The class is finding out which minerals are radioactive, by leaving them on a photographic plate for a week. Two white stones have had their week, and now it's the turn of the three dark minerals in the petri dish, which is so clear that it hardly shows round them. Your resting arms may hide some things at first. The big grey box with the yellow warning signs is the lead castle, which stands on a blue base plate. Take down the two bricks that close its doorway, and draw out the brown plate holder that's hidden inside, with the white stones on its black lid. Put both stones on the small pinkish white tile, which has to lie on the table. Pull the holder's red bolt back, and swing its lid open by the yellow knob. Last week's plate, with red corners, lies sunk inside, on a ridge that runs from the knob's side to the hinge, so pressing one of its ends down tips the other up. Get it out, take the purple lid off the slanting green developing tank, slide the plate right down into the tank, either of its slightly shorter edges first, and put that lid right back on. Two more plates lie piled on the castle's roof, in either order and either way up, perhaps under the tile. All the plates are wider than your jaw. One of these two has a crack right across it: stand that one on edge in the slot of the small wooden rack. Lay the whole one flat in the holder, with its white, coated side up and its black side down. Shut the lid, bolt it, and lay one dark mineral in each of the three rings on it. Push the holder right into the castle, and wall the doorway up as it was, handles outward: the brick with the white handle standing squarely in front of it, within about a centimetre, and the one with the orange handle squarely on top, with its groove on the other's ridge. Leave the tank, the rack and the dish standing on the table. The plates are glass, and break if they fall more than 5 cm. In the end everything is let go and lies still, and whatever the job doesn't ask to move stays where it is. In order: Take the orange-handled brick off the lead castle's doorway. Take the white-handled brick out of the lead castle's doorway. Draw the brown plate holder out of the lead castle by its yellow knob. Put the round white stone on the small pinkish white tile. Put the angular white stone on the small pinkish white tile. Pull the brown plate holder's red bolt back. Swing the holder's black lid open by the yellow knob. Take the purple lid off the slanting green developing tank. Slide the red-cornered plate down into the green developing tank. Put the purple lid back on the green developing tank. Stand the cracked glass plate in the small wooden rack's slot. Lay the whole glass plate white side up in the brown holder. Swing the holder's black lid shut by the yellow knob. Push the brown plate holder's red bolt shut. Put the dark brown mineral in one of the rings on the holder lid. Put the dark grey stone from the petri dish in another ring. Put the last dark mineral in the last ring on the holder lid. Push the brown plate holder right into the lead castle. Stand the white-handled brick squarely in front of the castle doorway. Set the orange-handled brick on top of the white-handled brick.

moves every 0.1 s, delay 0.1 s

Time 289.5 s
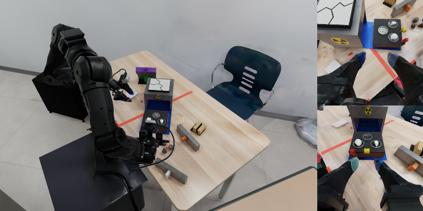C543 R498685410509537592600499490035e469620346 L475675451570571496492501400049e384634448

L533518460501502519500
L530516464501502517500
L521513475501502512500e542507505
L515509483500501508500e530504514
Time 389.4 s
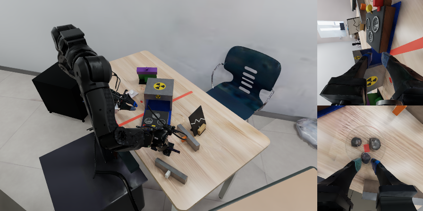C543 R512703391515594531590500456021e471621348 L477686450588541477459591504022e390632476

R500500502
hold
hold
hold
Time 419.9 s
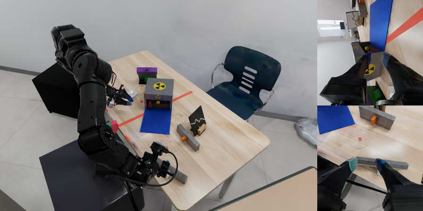C543 R510687365540565565586499449042e463607337 L470686460588541477459591504022e386627481

R503513463494508504500
R500512475496506503500
R498507489499502502500
R497504496e505499501
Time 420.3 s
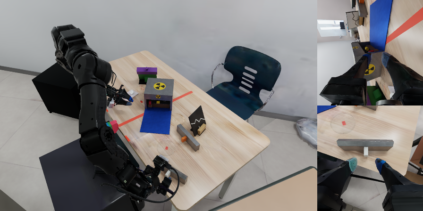C543 R512691354543569558581498442042e464609338 L470686460588541477459591504022e386627481

R498502500e505497500
hold
hold
hold
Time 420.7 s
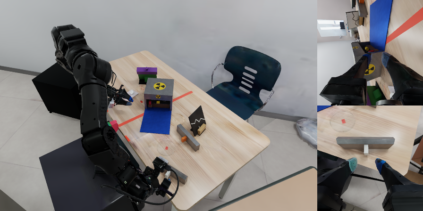C543 R511692354543569558581499441042e465609338 L470686460588541477459591504022e386627481

hold
hold
hold
hold
hold
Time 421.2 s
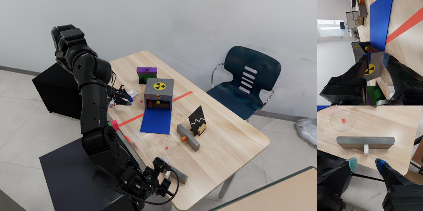C543 R511692353542570558581499442042e465610338 L470686460588541477459591504022e386627481

R502505505
R506510509
R509516514
R509520516500500501500
R508516515
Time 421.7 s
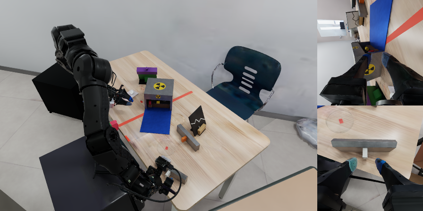C543 R515697358542570558582498442042e466614341 L470686460588541477459591504022e386627481

R507512512
R503508506500501501460
R500504503500501501460
R499501501500500501473
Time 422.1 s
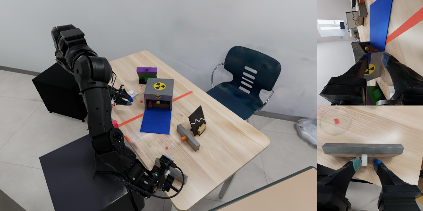C543 R516700361542570558582499442012e467618344 L470686460588541477459591504022e386627481

R500500501500500500489
R499501501500500500489
R499501501500500500489
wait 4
R500493501
R499486501
R496478511502496500490
